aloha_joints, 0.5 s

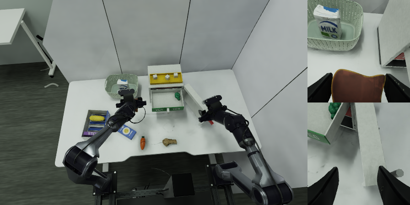R joints 7 60 -44 13 39 -21, 281 -236 229, 62 24 -75, 37 -93 0, 48. L joints -36 90 -63 36 34 -60, 383 130 197, 68 -7 -73, -1 -100 8, 63. Camera -99 32 1038, 48 -1 -88, -7 -100 -2
[-0.633, 1.576, -1.105, 0.632, 0.588, -1.045, 0.63, 0.120, 1.042, -0.766, 0.226, 0.682, -0.374, 0.48]

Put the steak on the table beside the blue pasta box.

[-0.621, 1.779, -1.124, 0.706, 0.527, -1.149, 0.23, 0.120, 1.042, -0.766, 0.226, 0.682, -0.374, 0.48]
